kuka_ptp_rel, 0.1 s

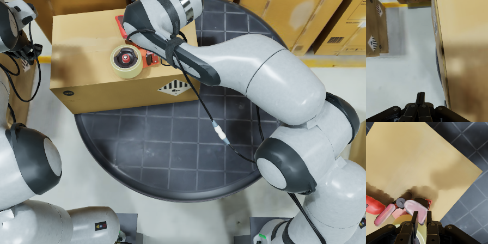R joints 25 24 16 -77 -7 105 85, 555 121 342, 8 4 -100, -68 -72 -8, 17. L joints 11 0 11 -118 2 120 22, 517 522 271, 3 3 -100, -1 -100 -3, 0. Camera -15 32 1179, 35 0 -94, 3 -100 1

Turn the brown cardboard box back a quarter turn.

R: PTP_REL {A1 -1.31, A2 -1.84, A3 0.78, A4 -3.06, A5 0.46, A6 0.62, A7 -7.52}
R: GRIP(11.6)
L: PTP_REL {A1 -0.46, A2 3.35, A3 -0.66, A4 4.26, A5 -0.50, A6 -0.27, A7 -1.05}
L: GRIP(0.2)
